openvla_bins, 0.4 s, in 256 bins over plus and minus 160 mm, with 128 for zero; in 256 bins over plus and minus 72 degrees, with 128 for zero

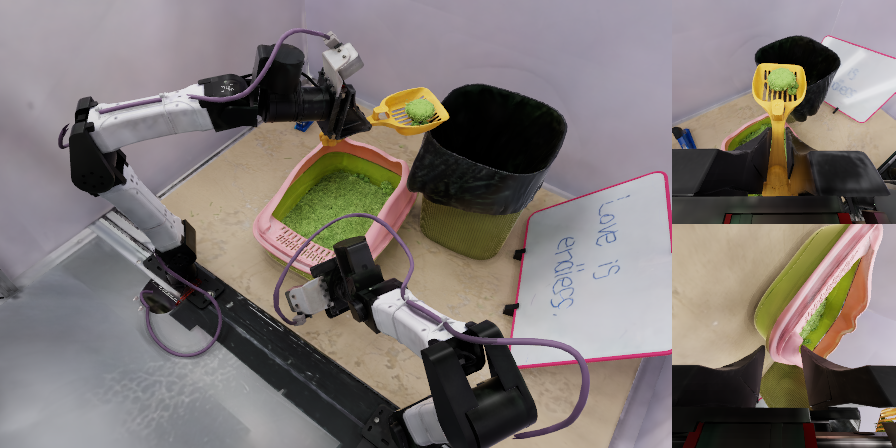R 23 96 1009, -33 -4 94, -34 -93 -16, 52. L 50 -191 900, 90 -13 42, 38 72 -58, 22. Camera 938, 0 -63 -78

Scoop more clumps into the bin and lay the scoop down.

128 128 128 128 128 128 131 161 114 140 126 127 134 0
